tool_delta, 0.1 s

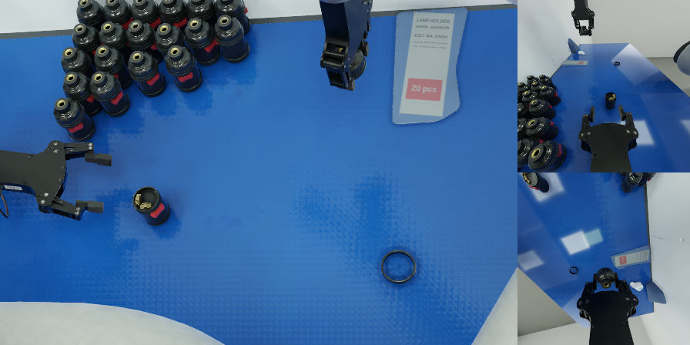R -33 677 466, 1 100 1, 37 -1 93, 39. L -366 796 409, 94 34 -7, -7 -3 -100, 58. Camera 861, -17 88 44, 98 19 0

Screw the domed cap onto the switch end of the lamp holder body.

R501499500501501500461 L491504506495500503499
